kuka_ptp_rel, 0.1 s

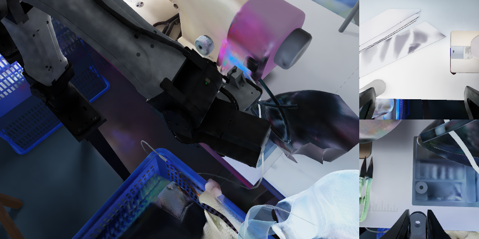R joints -72 107 73 -46 -30 -71, 191 -487 63, 52 2 -86, 2 -100 -1, 19. L joints 14 77 97 -83 5 10, 274 211 297, 45 1 -89, 4 -100 0, 98. Camera -27 -598 559, 30 33 -89, 71 -70 -2

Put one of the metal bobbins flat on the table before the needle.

R: PTP_REL {A1 0.79, A2 -2.89, A3 -2.01, A4 -1.08, A5 0.55, A6 -0.09}
R: GRIP(14.9)
